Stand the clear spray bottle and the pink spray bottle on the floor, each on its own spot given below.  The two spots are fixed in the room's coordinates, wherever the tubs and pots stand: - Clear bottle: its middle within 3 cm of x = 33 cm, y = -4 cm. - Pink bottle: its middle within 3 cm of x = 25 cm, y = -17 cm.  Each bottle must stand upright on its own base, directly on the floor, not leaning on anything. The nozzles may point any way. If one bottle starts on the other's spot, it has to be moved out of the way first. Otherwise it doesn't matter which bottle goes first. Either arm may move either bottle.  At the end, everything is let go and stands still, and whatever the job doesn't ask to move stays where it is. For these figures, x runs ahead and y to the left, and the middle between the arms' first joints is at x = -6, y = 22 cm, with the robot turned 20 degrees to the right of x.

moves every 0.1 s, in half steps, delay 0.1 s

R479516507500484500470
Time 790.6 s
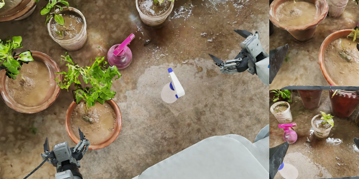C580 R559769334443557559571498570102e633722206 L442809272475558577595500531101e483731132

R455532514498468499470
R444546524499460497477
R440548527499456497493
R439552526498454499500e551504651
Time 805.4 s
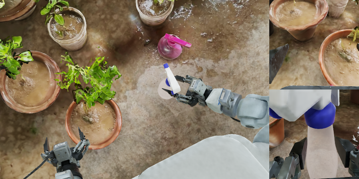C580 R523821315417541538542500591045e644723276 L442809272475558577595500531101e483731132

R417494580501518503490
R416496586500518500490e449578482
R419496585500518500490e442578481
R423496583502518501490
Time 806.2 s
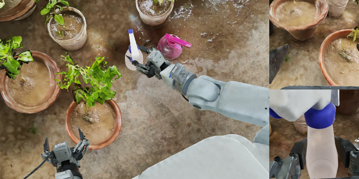C580 R494822342427540555560500580045e624748273 L442809272475558577595500531101e483731132

R496538509
R499534502
R502520501500498500523
R503510499498498499523
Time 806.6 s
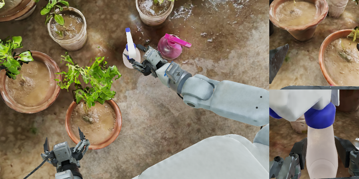C580 R493828344428540556561500579046e619751273 L442809272475558577595500531101e483731132

R502502501500500500521e498504490
R504506500499500497508e498504490
R504510495
R506510496
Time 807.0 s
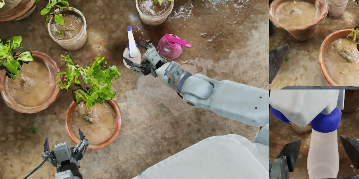C580 R492827345427539556561500579067e619752272 L442809272475558577595500531101e483731132

R504508495
R504508495
R504508495
R504510495
R504510495
R504508497
R504508497
R504508497
R504506497
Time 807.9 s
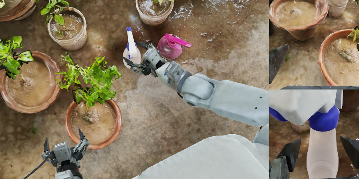C580 R492828345427540556561500579067e619752272 L442809272475558577595500531101e483731132

R502504496
hold
hold
hold
R513494491500500500523
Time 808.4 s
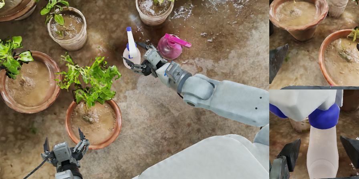C580 R493828344427540556561500579067e620751272 L442809272475558577595500531101e483731132

R527486482500500500523
R543468470500500500517
R550452464499502502505
R550430462
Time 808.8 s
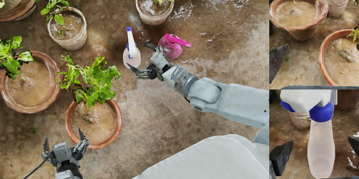C580 R499825340428541556561500579089e626747271 L442809272475558577595500531101e483731132

R543414461
R532412471e555442487
R522420477e544450488
R511450490
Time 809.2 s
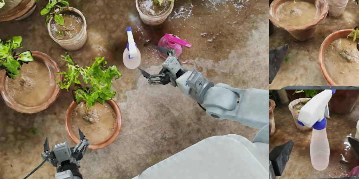C580 R507810333428541556561500579089e637736269 L442809272475558577595500531101e483731132

R504480497
hold
hold
hold
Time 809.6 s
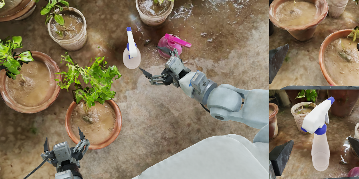C580 R508806332427541556561500579089e640733268 L442809272475558577595500531101e483731132

hold
hold
hold
hold
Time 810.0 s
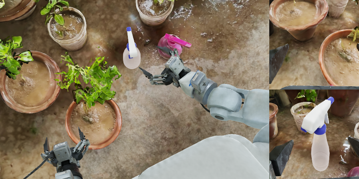C580 R508806332428541556561500579089e640733268 L442809272475558577595500531101e483731132

hold
hold
hold
hold
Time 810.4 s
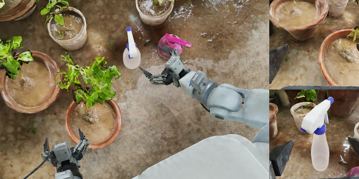C580 R508806332428541556561500579089e640733268 L442809272475558577595500531101e483731132

hold
hold
hold
hold
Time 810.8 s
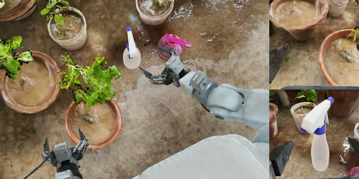C580 R508806332428541556561500579089e640733268 L442809272475558577595500531101e483731132

done
